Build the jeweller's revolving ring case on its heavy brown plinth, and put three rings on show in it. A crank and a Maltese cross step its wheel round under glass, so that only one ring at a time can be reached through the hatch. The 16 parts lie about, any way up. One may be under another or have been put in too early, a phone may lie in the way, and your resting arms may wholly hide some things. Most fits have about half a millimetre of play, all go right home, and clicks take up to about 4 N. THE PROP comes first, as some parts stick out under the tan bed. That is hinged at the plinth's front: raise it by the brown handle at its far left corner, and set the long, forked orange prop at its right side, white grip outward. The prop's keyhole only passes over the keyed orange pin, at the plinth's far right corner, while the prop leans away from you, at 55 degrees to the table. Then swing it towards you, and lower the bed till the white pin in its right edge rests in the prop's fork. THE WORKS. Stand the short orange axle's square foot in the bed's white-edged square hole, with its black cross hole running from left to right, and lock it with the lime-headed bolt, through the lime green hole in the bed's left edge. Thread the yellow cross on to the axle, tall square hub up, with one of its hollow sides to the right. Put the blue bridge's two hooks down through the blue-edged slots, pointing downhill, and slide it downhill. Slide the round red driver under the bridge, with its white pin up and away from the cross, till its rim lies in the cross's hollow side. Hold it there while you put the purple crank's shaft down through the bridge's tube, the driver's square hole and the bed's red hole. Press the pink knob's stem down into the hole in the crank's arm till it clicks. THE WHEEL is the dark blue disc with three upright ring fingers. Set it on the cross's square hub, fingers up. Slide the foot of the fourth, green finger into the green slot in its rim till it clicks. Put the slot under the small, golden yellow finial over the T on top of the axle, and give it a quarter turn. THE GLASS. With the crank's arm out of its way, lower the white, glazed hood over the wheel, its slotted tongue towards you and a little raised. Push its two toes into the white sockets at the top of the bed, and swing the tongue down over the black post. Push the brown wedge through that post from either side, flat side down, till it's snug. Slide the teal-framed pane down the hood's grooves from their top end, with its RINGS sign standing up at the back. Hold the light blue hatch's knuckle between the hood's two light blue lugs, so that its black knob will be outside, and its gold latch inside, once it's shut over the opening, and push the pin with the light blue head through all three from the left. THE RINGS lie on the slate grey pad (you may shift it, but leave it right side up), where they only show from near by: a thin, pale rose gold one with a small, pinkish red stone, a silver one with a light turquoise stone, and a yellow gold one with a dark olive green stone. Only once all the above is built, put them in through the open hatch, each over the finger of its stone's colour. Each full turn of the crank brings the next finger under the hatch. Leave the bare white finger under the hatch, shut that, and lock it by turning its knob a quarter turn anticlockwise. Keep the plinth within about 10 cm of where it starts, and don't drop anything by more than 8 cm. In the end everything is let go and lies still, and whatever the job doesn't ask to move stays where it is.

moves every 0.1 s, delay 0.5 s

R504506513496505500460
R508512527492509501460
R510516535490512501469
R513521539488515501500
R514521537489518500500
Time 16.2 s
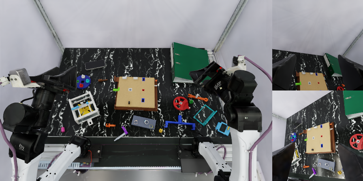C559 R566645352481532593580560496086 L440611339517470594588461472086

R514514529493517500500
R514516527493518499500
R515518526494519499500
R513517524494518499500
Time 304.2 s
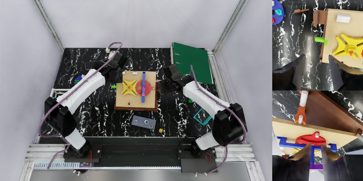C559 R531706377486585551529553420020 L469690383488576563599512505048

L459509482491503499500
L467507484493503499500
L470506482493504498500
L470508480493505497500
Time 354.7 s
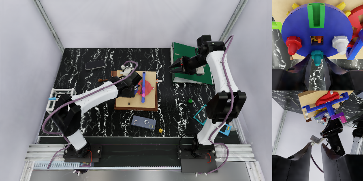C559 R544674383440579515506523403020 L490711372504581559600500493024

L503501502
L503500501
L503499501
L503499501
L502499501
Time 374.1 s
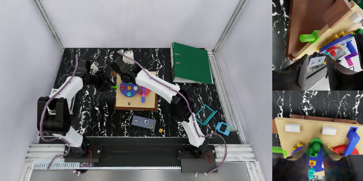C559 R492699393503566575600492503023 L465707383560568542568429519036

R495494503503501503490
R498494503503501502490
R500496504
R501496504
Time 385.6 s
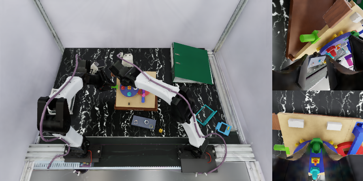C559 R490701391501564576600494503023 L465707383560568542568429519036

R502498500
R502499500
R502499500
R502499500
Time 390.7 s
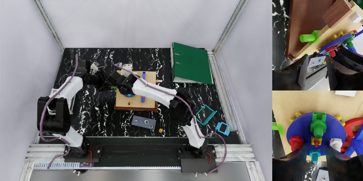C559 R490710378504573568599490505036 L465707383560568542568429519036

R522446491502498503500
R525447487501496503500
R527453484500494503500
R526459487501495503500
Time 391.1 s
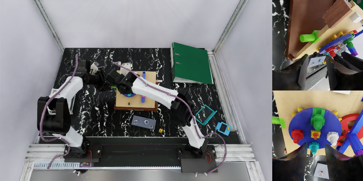C559 R490705375505575566599488507036 L465707383560568542568429519036

R528465485500494502500
R527468486499494503500
R525472487500494503500
R526476487499493503500
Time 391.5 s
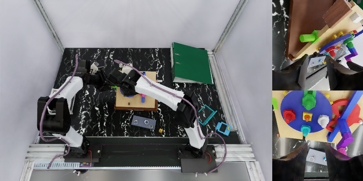C559 R496700366505582557598484515036 L465707383560568542568429519036

R526479487499493504500
R525482488499493504500
R524486488499494505500
R523489488499493505500
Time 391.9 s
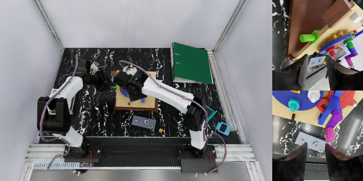C559 R505698356505589546595481526036 L465707383560568542568429519036

R523493489499494505500
R521498490499494506500
R520501491499494506500
R518505492499494507500
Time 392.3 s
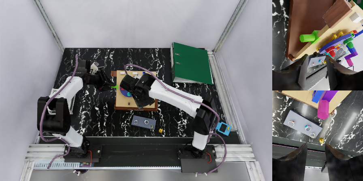C559 R514699345505594534590481538036 L465707383560568542568429519036

R514509496500494508500
R511513499501495509500
R508515502502496510500
R506518505503497511500
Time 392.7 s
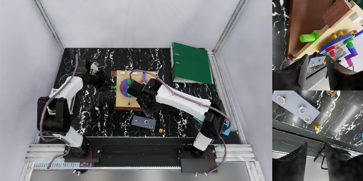C559 R523704335507598520586484549036 L465707383560568542568429519036

R502519508504497512500
R498517512506498512500
R493511517508499512500
R490508521509500512500
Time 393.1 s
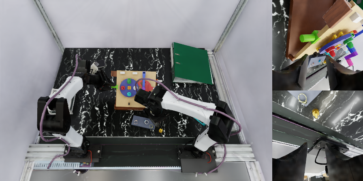C559 R533711324510599506581489558036 L465707383560568542568429519036

R489506523510501511500
R489506524511502511500
R489504524511502510500
R488502525512503510500
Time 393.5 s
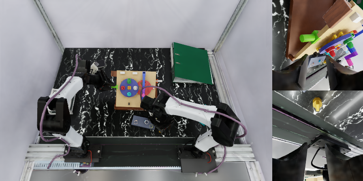C559 R539719317510599496577495563036 L465707383560568542568429519036

R488501526512503510500
R488501526512503510500
R489501526512503510500
R488501527512503510500
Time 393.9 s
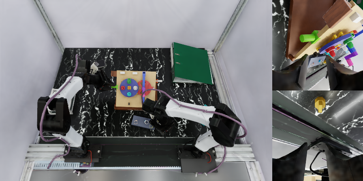C559 R541724316509599492576498565036 L465707383560568542568429519036

R487498528513503510500
R486496529513503509500
R485494529514503509500
R486494529513504509500
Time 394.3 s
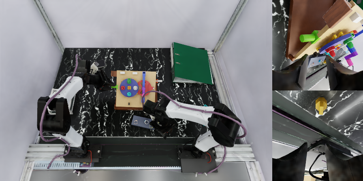C559 R542727315508599491575500566036 L465707383560568542568429519036

R486493528513504509500
R486493528513504508500
R487494525512503508500
R489495521510502506500
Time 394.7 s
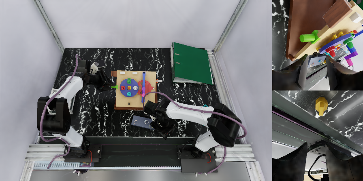C559 R542728314508599490575501566036 L465707383560568542568429519036

R491497516507501504500
R494497510505501502500
R497499505
hold
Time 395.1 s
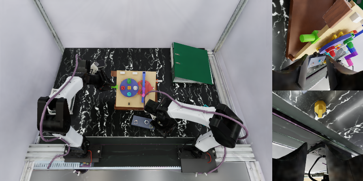C559 R541728316504600493576501565036 L465707383560568542568429519036

R501500498
R501500497
R501500497
R501500497
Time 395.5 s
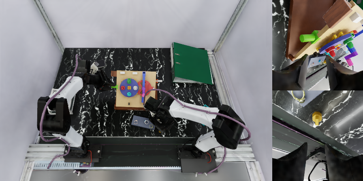C559 R539727321499600501577500564036 L465707383560568542568429519036

R501500497
R501500497
R501500498
R501500498
R501500498
R498508502
R495515505499502499500
R495515506
R494520507
R494520508
R495517508
R496518507
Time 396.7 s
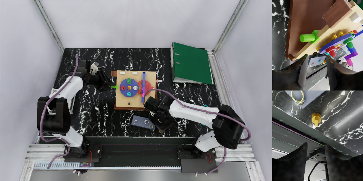C559 R539727321499600502577499564036 L465707383560568542568429519036

R498517507
R499515506
R500515505
R501515505
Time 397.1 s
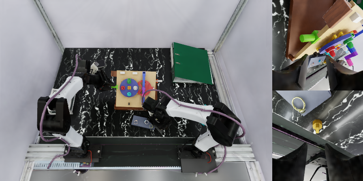C559 R537730323500600502577499563036 L465707383560568542568429519036

R501516505
R502516504
R502515504
R503512503
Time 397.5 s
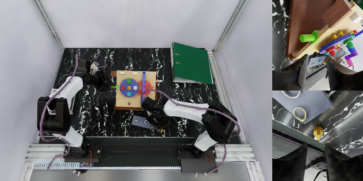C559 R535733324499600502578500563036 L465707383560568542568429519036

R504511502
R504509502
R505509501
R505509501
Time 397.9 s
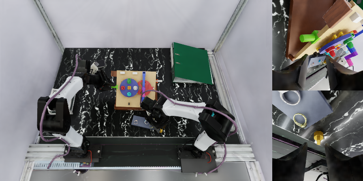C559 R534735325499600502578500563036 L465707383560568542568429519036

R505509501
R505508500
R502505500
hold
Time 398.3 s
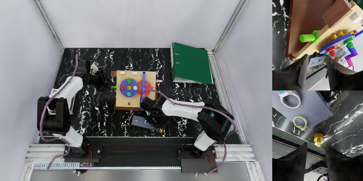C559 R534735326499600502578500563036 L465707383560568542568429519036

hold
hold
hold
hold
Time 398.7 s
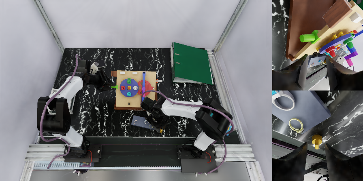C559 R535737326500600501579499562036 L465707383560568542568429519036

R500499500500501500465
R500499500500501500465
R500499500500501500476
R501500500500500500495
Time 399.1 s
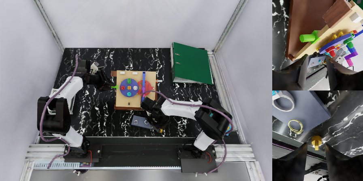C559 R535738326500600501578499562036 L465707383560568542568429519036

R501500500500500500495
R501500500500500500495
R501495500
R501490500
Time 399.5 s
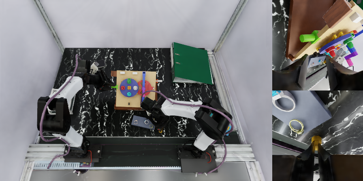C559 R535738326500600501578500562006 L465707383560568542568429519036

R501477500
R500465500
R498467501
R499474501
R502486498
R503492498
R501493499
R500493500
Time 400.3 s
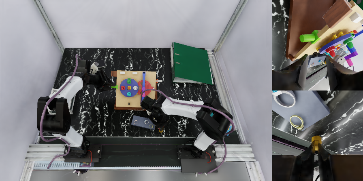C559 R534734326500600501578500562006 L465707383560568542568429519036

R499493501
R498494502
R498496502
R499498501
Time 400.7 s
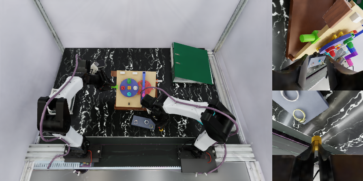C559 R535731326500600501578500562006 L465707383560568542568429519036

hold
hold
hold
hold
